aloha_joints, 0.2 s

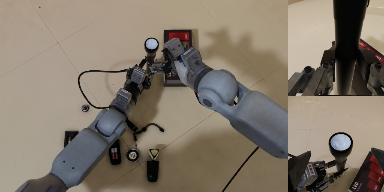R joints -34 36 -17 113 67 -36 19, 547 -120 378, 68 39 -62, 50 -87 0, 91. L joints 43 -77 25 -65 -26 -6 -8, 583 -110 203, 79 -55 -27, -57 -82 0, 28. Camera 97 -21 1460, 27 -3 -96, -12 -99 0
[0.753, -1.352, 0.428, -1.133, -0.450, -0.113, -0.141, 0.27, -0.598, 0.625, -0.305, 1.970, 1.166, -0.634, 0.326, 0.89]

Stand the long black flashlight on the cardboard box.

[0.751, -1.356, 0.429, -1.136, -0.449, -0.115, -0.142, 0.00, -0.598, 0.625, -0.305, 1.970, 1.166, -0.634, 0.326, 0.89]
